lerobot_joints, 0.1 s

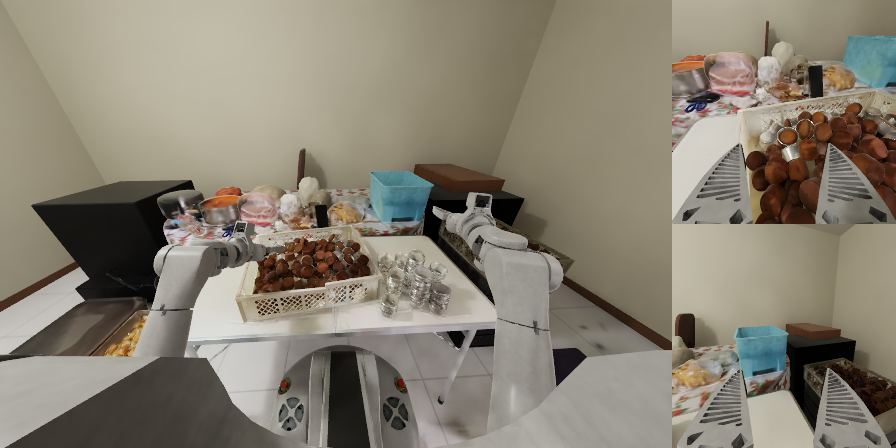R joints -83 1 15 -139 -1 -58 -1, 390 -410 325, 95 -29 -14, -29 -96 0, 119. L joints 80 15 -11 -125 -10 71 -12, 404 308 160, 86 -7 -51, -8 -100 0, 119. Base. Camera -244 24 601, 89 0 -46, 0 -100 -1
{"right_j1.pos": -83.0, "right_j2.pos": 0.7, "right_j3.pos": 14.6, "right_j4.pos": -138.6, "right_j5.pos": -1.2, "right_j6.pos": -57.7, "right_j7.pos": -1.4, "right_grip.pos": 99, "left_j1.pos": 79.9, "left_j2.pos": 14.7, "left_j3.pos": -10.8, "left_j4.pos": -124.6, "left_j5.pos": -10.3, "left_j6.pos": 70.8, "left_j7.pos": -11.7, "left_grip.pos": 99, "forward.pos": 0.0, "left.pos": 0.0, "turn_left.pos": 0.0}

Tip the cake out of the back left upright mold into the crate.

{"right_j1.pos": -83.0, "right_j2.pos": 0.7, "right_j3.pos": 14.6, "right_j4.pos": -138.6, "right_j5.pos": -1.2, "right_j6.pos": -57.7, "right_j7.pos": -1.4, "right_grip.pos": 99, "left_j1.pos": 79.9, "left_j2.pos": 14.7, "left_j3.pos": -10.8, "left_j4.pos": -124.5, "left_j5.pos": -10.3, "left_j6.pos": 70.8, "left_j7.pos": -11.7, "left_grip.pos": 99, "forward.pos": 10.3, "left.pos": -2.0, "turn_left.pos": -0.1}
